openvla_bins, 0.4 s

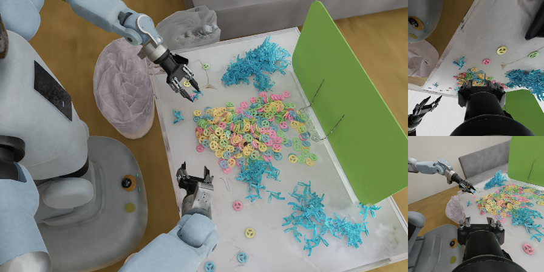R -29 92 963, -4 -46 89, 96 23 16, 63. L -34 -149 1128, 61 68 41, 53 -74 42, 48. Camera 1005, 0 -46 -89

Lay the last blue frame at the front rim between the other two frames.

128 128 128 128 128 128 157 121 147 92 76 110 109 88
